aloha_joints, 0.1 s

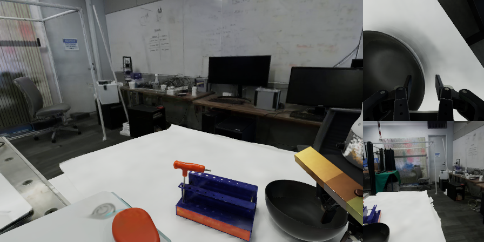R joints -26 -27 54 -168 31 152 118, 339 93 64, 12 -7 -99, -85 50 -14, 42. Camera 317 522 407, 71 -63 -32, -67 -74 -3
[-0.456, -0.472, 0.947, -2.925, 0.542, 2.648, 2.063, 0.48]

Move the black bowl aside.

[-0.482, -0.430, 0.968, -2.915, 0.539, 2.674, 2.061, 0.47]
